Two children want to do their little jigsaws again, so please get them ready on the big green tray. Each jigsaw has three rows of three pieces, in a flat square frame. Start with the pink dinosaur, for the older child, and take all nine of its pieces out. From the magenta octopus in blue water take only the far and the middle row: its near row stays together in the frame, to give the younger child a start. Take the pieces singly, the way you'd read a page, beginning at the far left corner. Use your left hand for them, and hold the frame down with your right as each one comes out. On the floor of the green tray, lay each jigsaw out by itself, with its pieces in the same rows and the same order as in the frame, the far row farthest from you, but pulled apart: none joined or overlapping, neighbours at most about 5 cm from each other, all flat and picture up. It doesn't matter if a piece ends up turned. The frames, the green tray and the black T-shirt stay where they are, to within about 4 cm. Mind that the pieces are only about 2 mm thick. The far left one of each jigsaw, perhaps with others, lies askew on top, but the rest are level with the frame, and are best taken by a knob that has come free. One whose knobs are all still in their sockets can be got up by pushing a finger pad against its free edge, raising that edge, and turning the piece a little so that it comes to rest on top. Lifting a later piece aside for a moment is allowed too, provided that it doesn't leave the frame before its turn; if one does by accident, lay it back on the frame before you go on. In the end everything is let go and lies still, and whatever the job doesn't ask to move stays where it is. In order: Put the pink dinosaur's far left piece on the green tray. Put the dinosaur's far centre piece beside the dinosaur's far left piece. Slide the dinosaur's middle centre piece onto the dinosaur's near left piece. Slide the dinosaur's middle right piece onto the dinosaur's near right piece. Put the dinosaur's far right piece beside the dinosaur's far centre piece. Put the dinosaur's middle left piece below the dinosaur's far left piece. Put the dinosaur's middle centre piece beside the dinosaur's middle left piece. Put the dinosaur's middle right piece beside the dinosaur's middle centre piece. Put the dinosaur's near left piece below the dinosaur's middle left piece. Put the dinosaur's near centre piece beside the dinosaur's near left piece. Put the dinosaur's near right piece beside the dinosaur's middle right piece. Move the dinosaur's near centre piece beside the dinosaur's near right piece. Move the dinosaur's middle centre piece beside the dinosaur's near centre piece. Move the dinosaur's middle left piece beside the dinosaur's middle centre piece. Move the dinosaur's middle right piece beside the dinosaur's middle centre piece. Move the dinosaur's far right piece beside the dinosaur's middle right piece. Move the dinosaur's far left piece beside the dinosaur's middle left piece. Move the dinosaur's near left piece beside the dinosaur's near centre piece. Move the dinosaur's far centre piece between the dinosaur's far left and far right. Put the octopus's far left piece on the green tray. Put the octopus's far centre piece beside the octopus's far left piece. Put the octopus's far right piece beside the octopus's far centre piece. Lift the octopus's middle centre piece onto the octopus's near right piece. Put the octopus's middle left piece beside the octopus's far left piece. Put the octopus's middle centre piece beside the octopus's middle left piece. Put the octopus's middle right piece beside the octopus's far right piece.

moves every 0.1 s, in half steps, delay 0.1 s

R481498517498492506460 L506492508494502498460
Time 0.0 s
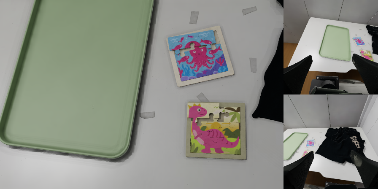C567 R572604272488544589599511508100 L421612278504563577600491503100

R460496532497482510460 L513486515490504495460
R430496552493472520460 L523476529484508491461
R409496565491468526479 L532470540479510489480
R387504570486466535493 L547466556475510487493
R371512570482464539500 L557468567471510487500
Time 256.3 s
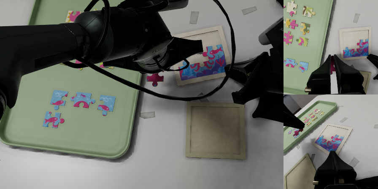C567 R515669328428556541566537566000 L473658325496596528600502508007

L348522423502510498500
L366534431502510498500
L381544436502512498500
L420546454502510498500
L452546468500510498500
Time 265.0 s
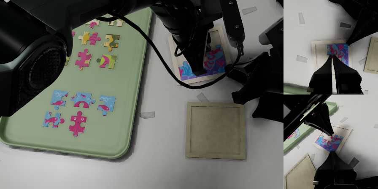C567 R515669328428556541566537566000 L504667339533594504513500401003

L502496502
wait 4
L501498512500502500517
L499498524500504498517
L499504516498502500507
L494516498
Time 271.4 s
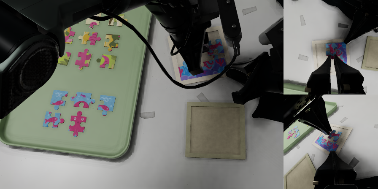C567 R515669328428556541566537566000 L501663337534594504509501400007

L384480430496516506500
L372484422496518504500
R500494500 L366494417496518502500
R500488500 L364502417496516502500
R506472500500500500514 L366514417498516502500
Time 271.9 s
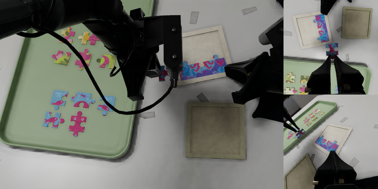C567 R515669328428556541566537565000 L475658321530595496496497400007

R512454499500498500510 L366522419500516504500
R536428498504498500536 L382536428500516504500
R558402501508496502529 L397546435500516504500
R558394503512494505540 L428548456500516502500
R546392508516492509532 L452546470500514502500
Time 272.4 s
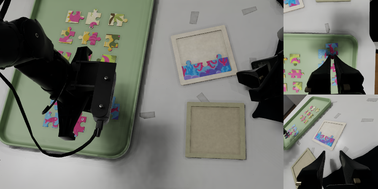C567 R527663325433563539571539559052 L451664307527596493485497401007

R524406507516490509540 L475538483498508502500
R510420503516490509534 L485536487
R496436504516490509519 L491528486
R488446507516490509505 L493520486
R482450507516490509500 L493514486
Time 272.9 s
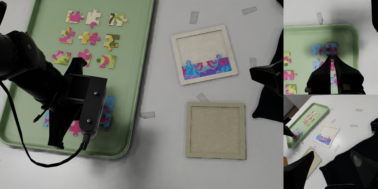C567 R533656325433563539570539559099 L449668307527596493481498402007

R480452507516490509500 L493514486
R480452509516490509500 L493514486
R480452509516490509500 L495510488
R482458507514490509500 L498506494
R486468505510492507500 L498502496
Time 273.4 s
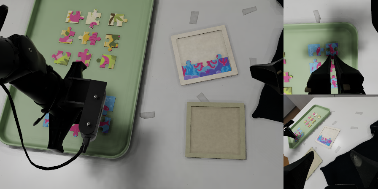C567 R531653325430560539568538562099 L449669305526596491482496402007

R492480506506496504500
R496490506
R498496504
hold
hold
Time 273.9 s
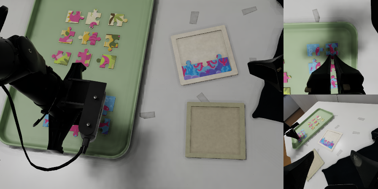C567 R531650326429558540566537565099 L448669305526596491482496402007

hold
L500500500500502500509
L500500500500502500509
L500500500500502500505
hold
hold
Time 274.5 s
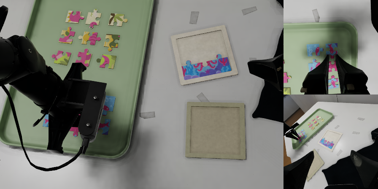C567 R531650326429558540566538565099 L448669305526596491481496402015

hold
L500490500502484500500
L500482502502470500500
L496462506504442498540
L493448510506420498540
L483434515508408498540
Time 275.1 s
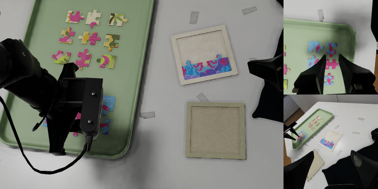C567 R531650326429558540566538564099 L448665305528596498505497400050

L473426519506404498540
L461426522506404500536
L453428520504404500518
L449434517504406498505
L445436517504406498500
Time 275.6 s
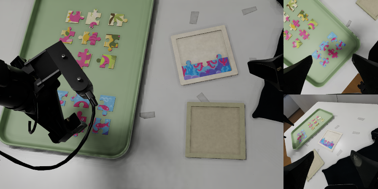C567 R531650326429558540566538564099 L440650308521595521567502426099

L443438519504406498500
L441436521504404498500
L451440522506414500500
L461448520508426500500
L477460517508450500500
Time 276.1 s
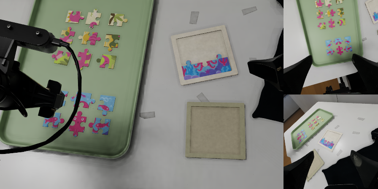C567 R531650326429558540566538564099 L429640310504595530598502479099

L489466513506468500500
L497474510506486500500
L500480510506494500500
L502484510506498500500
L504484510
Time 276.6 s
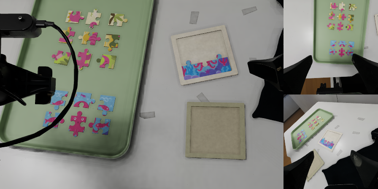C567 R531650326429558540566538564099 L428638310500595531600503493099

L504484510
L502484510
L502488508
L500494504
hold
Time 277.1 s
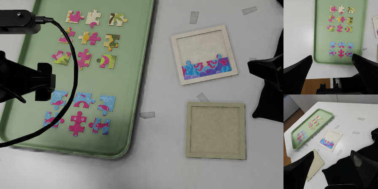C567 R531650326429558540566538564099 L428636311500594533600503493099

hold
hold
hold
hold
hold
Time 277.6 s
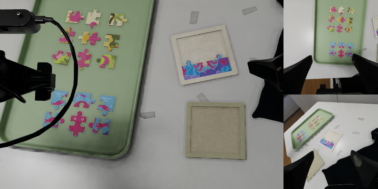C567 R531650326429558540566538564099 L428636311500594533600503493099

hold
hold
hold
hold
hold
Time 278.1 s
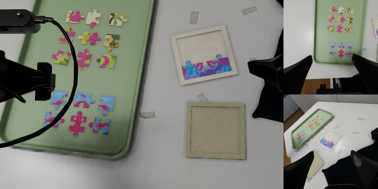C567 R531650326429558540567538564099 L428636311500594533600503493099

hold
hold
hold
hold
hold
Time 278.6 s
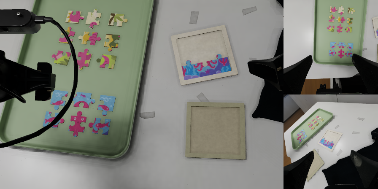C567 R531650326429558540567538564099 L428636311500594533600503493099

done
